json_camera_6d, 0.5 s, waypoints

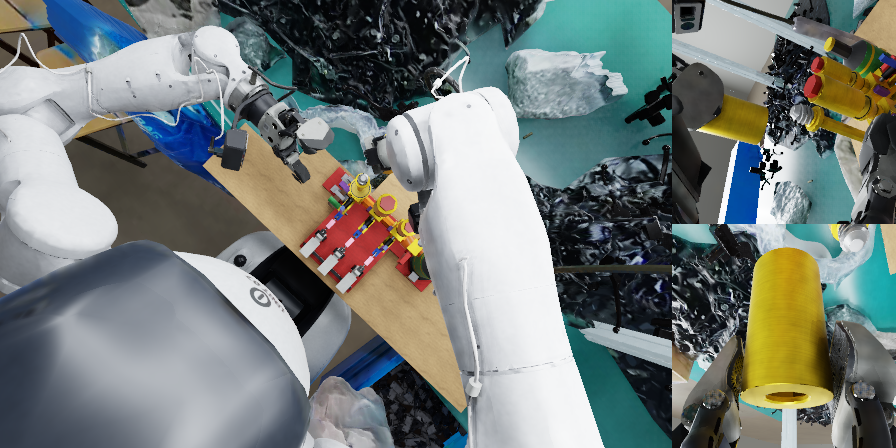R 89 -119 574, -5 -16 99, -95 31 0, 50. L -35 -102 610, 70 71 -2, -35 37 86, 99. Camera 985, 0 -8 -100
{"right": {"position": [0.089, -0.119, 0.574], "rotation": [0.307, 0.936, 0.170, -0.950, 0.312, -0.002], "gripper": 0.050}, "left": {"position": [-0.035, -0.102, 0.610], "rotation": [-0.622, 0.594, -0.510, -0.351, 0.371, 0.860], "gripper": 0.099}}

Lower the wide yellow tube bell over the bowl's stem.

{"right": {"position": [0.062, -0.104, 0.570], "rotation": [0.277, 0.945, 0.176, -0.960, 0.279, 0.013], "gripper": 0.008}, "left": {"position": [-0.036, -0.103, 0.607], "rotation": [-0.624, 0.598, -0.503, -0.349, 0.363, 0.864], "gripper": 0.100}}
